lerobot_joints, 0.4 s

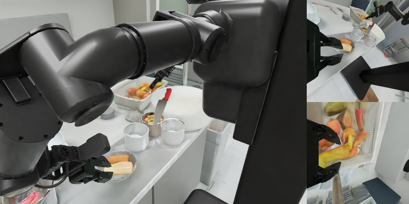R joints -32 -34 24 -76 -37 58 -14, 596 -394 72, 58 -17 -80, 6 -97 25, 74. L joints -17 95 -64 -86 -13 -60 -11, 204 362 145, 5 -69 -72, -80 41 -44, 20. Camera -227 663 685, 54 -69 -48, -79 -61 -1
{"right_j1.pos": -31.7, "right_j2.pos": -33.7, "right_j3.pos": 24.0, "right_j4.pos": -76.0, "right_j5.pos": -37.2, "right_j6.pos": 57.7, "right_j7.pos": -13.6, "right_grip.pos": 78, "left_j1.pos": -17.2, "left_j2.pos": 94.9, "left_j3.pos": -64.2, "left_j4.pos": -86.3, "left_j5.pos": -13.3, "left_j6.pos": -59.6, "left_j7.pos": -11.0, "left_grip.pos": 22}

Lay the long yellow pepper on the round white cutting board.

{"right_j1.pos": -31.9, "right_j2.pos": -33.5, "right_j3.pos": 24.1, "right_j4.pos": -75.5, "right_j5.pos": -37.1, "right_j6.pos": 57.6, "right_j7.pos": -13.3, "right_grip.pos": 72, "left_j1.pos": -17.2, "left_j2.pos": 94.9, "left_j3.pos": -64.3, "left_j4.pos": -86.4, "left_j5.pos": -13.2, "left_j6.pos": -59.6, "left_j7.pos": -11.0, "left_grip.pos": 22}
